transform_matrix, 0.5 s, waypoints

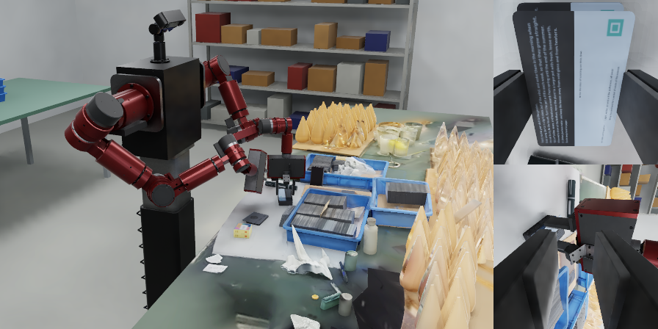R 376 55 165, -3 90 -44, -2 44 90, 21. L 421 206 46, -1 0 -100, -94 -34 1, 53. Camera 945 -1676 869, -32 88 -34, 94 34 0
right matrix: -0.999 -0.017 -0.035 0.376 -0.038 0.440 0.897 0.055 0.000 0.898 -0.440 0.165; gripper: 0.021
left matrix: 0.337 -0.942 -0.011 0.421 -0.942 -0.337 -0.001 0.206 -0.002 0.011 -1.000 0.046; gripper: 0.053

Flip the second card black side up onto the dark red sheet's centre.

right matrix: -0.999 -0.017 -0.033 0.376 -0.037 0.440 0.897 0.055 0.000 0.898 -0.440 0.165; gripper: 0.020
left matrix: 0.180 -0.984 0.020 0.397 -0.955 -0.179 -0.238 0.163 0.237 0.024 -0.971 0.113; gripper: 0.049
